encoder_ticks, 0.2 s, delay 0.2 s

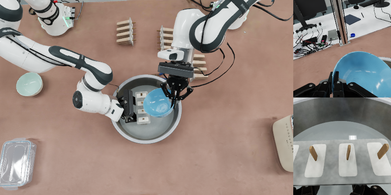R joints -9 65 50 -99 -8 162 -71, 556 -25 33, -4 67 -74, 100 5 -1, 61. L joints 15 25 -58 -118 106 144 -96, 600 121 264, 80 -15 -57, -30 -94 -17, 7. Camera 830 29 1042, -32 -2 -95, 2 100 -3
1947,2790,2612,927,1958,3886,1240,61,2222,2332,1388,710,3258,3682,958,7

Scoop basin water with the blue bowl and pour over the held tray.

1947,2794,2609,928,1957,3889,1238,21,1975,2342,1433,736,3343,3276,1116,0
